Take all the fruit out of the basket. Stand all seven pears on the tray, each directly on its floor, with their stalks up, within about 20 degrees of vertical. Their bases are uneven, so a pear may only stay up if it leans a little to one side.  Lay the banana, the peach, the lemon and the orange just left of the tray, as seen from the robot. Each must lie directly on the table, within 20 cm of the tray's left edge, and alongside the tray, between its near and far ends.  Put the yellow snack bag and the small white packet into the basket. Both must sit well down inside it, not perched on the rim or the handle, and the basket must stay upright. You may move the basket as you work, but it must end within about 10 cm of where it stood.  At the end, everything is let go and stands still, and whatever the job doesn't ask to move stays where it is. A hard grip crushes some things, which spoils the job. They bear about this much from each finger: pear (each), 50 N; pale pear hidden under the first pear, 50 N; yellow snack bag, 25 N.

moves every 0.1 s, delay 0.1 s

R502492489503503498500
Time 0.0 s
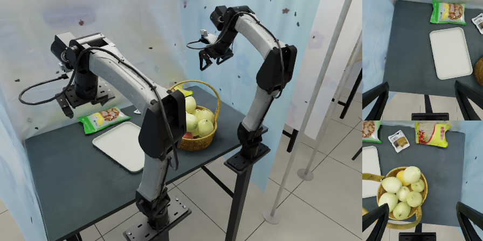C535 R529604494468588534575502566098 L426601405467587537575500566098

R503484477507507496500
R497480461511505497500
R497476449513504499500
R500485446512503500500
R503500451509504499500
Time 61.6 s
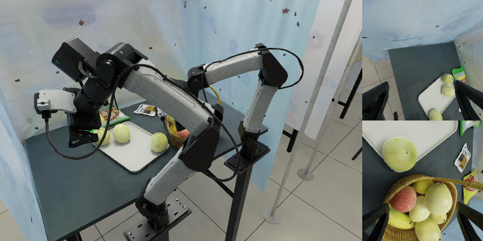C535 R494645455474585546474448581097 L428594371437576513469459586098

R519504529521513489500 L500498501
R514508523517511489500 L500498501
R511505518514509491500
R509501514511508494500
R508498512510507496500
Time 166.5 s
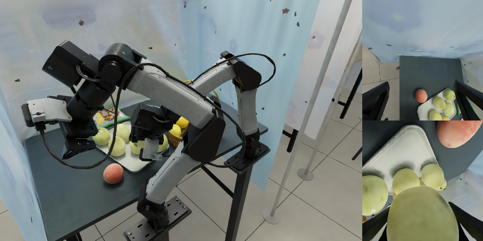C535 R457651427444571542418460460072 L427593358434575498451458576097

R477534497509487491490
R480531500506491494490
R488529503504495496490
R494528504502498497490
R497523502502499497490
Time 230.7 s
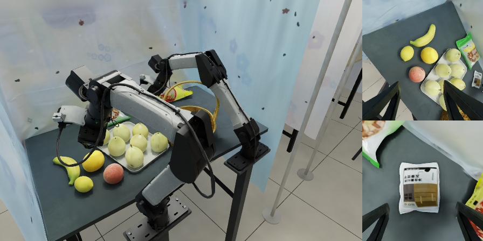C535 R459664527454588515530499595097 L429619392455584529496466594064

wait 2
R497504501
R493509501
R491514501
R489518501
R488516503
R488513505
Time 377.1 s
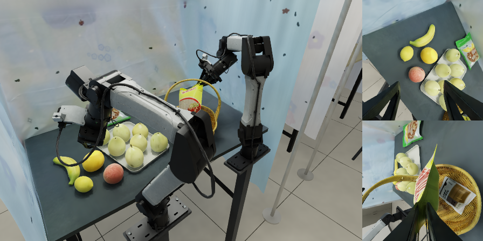C535 R518630499424561478546575548012 L429619392455584529497466594065

R504519489504503500500
R504519481505504501500
R502512478504503502500
R500507480504502503500
R499505491503501504500
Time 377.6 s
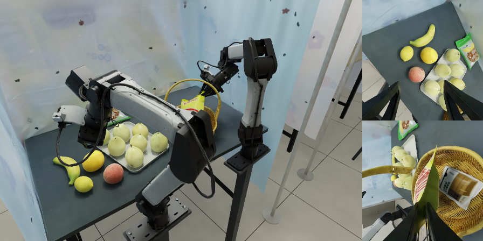C535 R520639490424560475547577543012 L429619392455584529497466594065

R499506497501501504500
R500505503502501505500
R502506506502501505500
R502509506500500505500
R504511508499501505500
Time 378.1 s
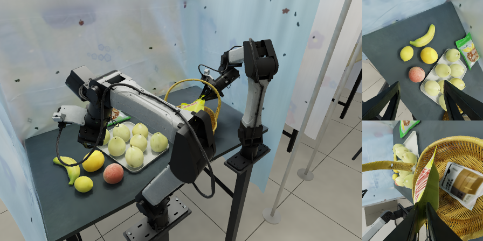C535 R520642488422557474545580541012 L429619392455584529497466594065

R504511507499501504500
R505510505499501504500
R504509504499501504500
R505509503499501504500
R505510502498501504500
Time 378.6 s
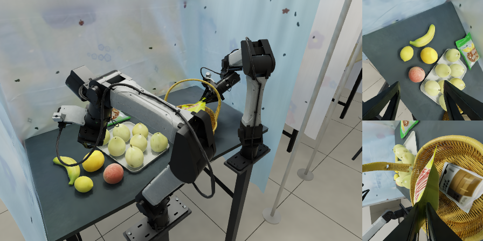C535 R521646489420553472542583538012 L429619392455584529497466594065

R505509502498501504500
R504510502497501503500
R505510501497501503500
R504507500497501502500
R503504499
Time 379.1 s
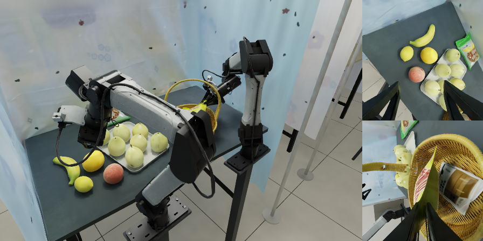C535 R523650491418550471539585536012 L429619392455584529497466594065

R502502498499501501507
R502501497
R502501497
R502501498
R502501498
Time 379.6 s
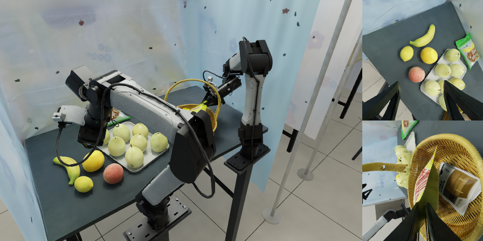C535 R523651490418549471538586535012 L429619392455584529497466594065

hold
R501500499500500499528
R500499500500500499528
R500499500500500499516
hold
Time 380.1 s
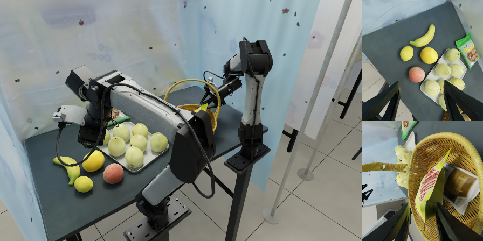C535 R523651490417548471538586534039 L429619392455584529497466594065

hold
hold
hold
hold
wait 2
R508495498499499499500
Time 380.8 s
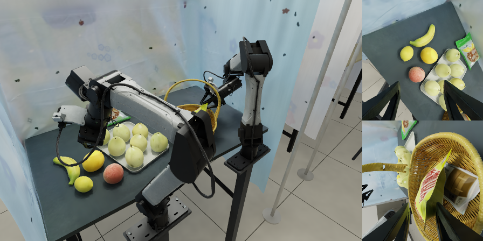C535 R523651490417548471538586533039 L429619392455584529497466594065

R514490495497498499500
R522485499498497499500
R527482506
R522484510500498499500
R516488509497499497500
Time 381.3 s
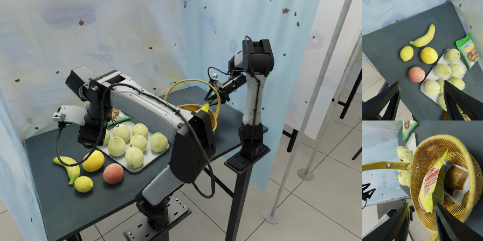C535 R529646492417549472539586533039 L429619392455584529497466594065

R504485505496500491500
R497480506497501485500
R496474506499507479500
R497466504502511476500
R502464505506517474500
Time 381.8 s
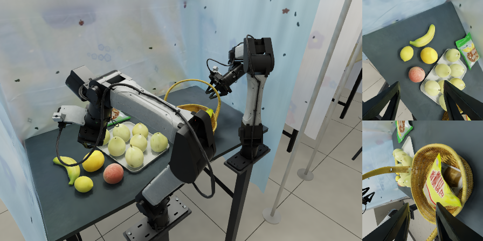C535 R530639495423559474551580531039 L429619392455584529497466594065

R506467510508522472500
R508472512509526472500
R510474515511528473500
R511474517513531474500
R512473519516532475500
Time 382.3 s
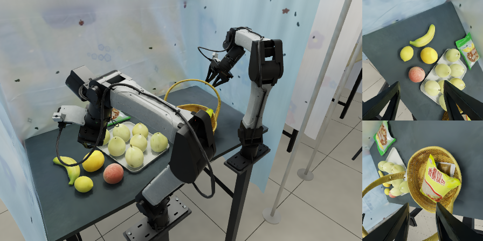C535 R530625492442581494579558521039 L429619392455584529497466594065

R510472519518532477500
R510470519519532480500
R508472519519529484500
R507473520519526487500
R504477518517520491500
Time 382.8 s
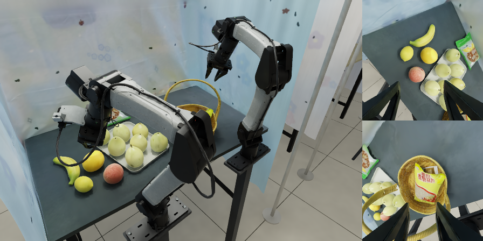C535 R531616490467593518594534501039 L429619392455584529497466594065

R501479517515516495500
R501483516513512497500
R502484516512508499500
R502485516511506500500
R501485516511504500500
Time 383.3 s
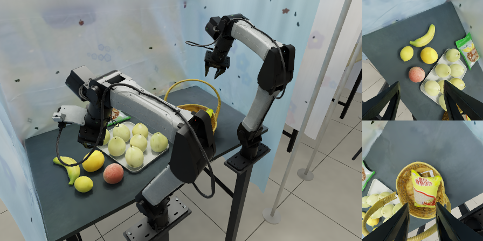C535 R530614490476593527596527491039 L429619392455584529497466594065

R500486516510503500500
R500486516510502500500
R499488514509502501500
R498492511507501501500
R497495508505501501500
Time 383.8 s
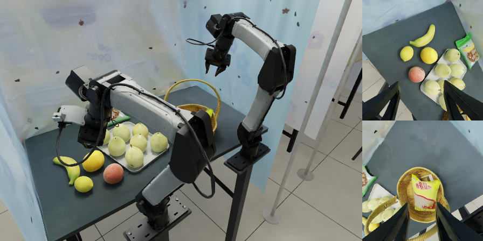C535 R531611493478592533596527490039 L429619392455584529497466594065

R498496505503500501500
R498498502
hold
hold
hold
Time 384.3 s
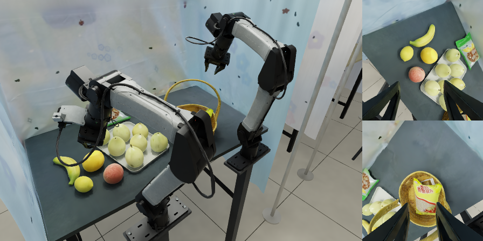C535 R531610495477590536596528491039 L429619392455584529497466594065

hold
hold
hold
hold
hold
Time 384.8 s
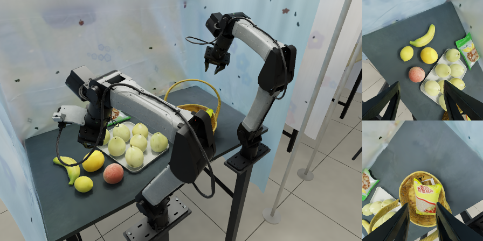C535 R531610494477590536596528491039 L429619392455584529497466594065

hold
hold
hold
hold
hold
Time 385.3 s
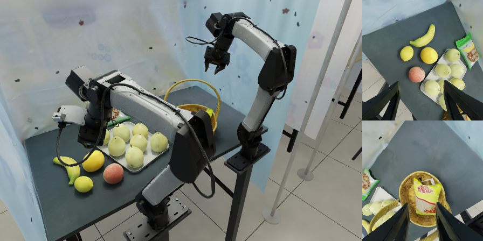C535 R531610494477590536596528491039 L429619392455584529497466594065

hold
hold
hold
hold
hold
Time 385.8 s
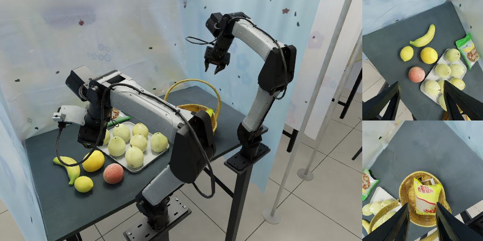C535 R531610494477590536596528491039 L429619392455584529497466594065

done
